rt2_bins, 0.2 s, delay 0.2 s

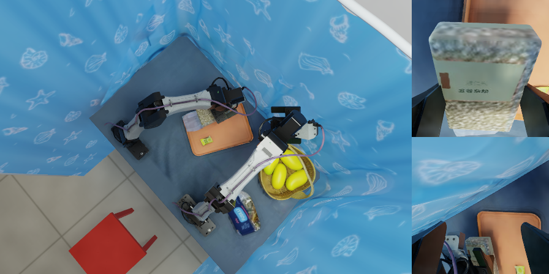R 501 -168 278, 66 6 -75, -48 -73 -49, 86. L 380 57 72, 19 0 -98, -27 -96 -5, 78. Camera 137 -149 1356, 10 11 -99, 74 -67 0

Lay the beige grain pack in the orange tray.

0 128 128 128 128 128 128 0 129 123 117 127 128 118 146
